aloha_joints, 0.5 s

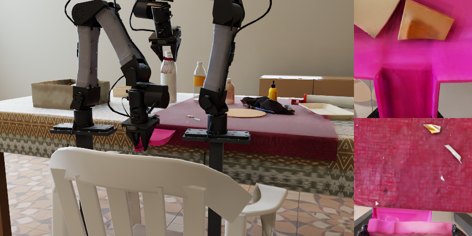R joints 69 79 87 -90 25 73, 150 -36 240, 44 -4 -90, -11 -99 -1, 49. L joints -103 95 37 -33 -9 -95, -26 14 -45, 15 -1 -99, -15 -99 -2, 26. Camera -1063 -323 261, 96 20 -19, 21 -98 0
[-1.798, 1.665, 0.638, -0.571, -0.153, -1.659, 0.28, 1.196, 1.380, 1.520, -1.568, 0.442, 1.266, 0.52]

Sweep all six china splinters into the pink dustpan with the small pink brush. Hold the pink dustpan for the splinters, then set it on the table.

[-1.784, 1.649, 0.638, -0.581, -0.210, -1.647, 0.00, 1.173, 1.394, 1.584, -1.636, 0.439, 1.284, 0.08]
